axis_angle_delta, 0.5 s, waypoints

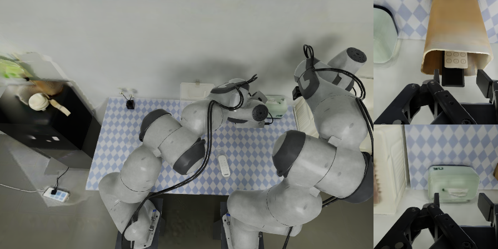R 533 -508 318, 19 2 -98, -1 100 2, 57. L 577 -249 183, 65 1 -76, -4 100 -3, 55. Camera -93 23 1136, 48 2 -88, 5 -100 1

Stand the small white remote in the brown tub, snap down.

right rotation: 0.90 -0.01 0.44 0.1; gripper: 5.7
left position: -13.0 5.7 -7.0; rotation: -0.07 0.99 0.15 38.2; gripper: 8.7
